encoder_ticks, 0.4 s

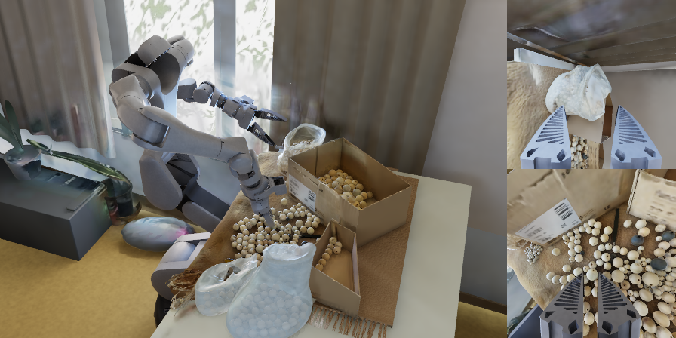R joints 31 -55 -138 -113 124 -36 -11, 456 -115 50, 14 38 -92, 49 -83 -27, 32. L joints 154 -17 -14 -164 -97 20 25, 359 268 174, 93 1 -37, 37 -2 93, 119. Camera 880 -1466 1232, -28 78 -56, 94 34 0
2400,1422,474,760,3464,1637,1918,32,3798,1857,1889,187,945,2273,2331,119

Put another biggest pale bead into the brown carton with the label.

2380,1437,477,768,3457,1657,1916,32,3798,1857,1889,187,945,2273,2331,119
